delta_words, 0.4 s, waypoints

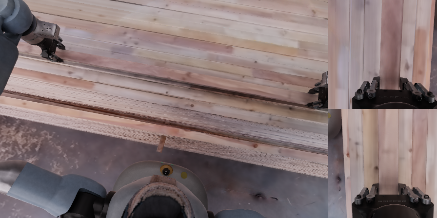R 521 805 243, 2 99 11, 19 -11 98, 40. L -382 804 416, 3 99 11, -18 11 -98, 40. Camera 1628, 0 97 25, 100 0 0

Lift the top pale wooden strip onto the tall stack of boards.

R down 7 near 7 tipnear 2 close 40 L left 1 down 8 near 7 tipnear 2 tipleft 1 close 40
